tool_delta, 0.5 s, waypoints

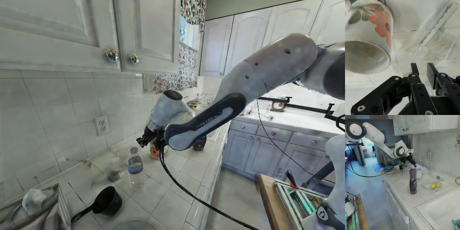R -142 352 498, -43 84 33, -61 -1 -79, 20. Camera 471, 1 34 94, 100 -3 0

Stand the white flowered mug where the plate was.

R515465473501501500517
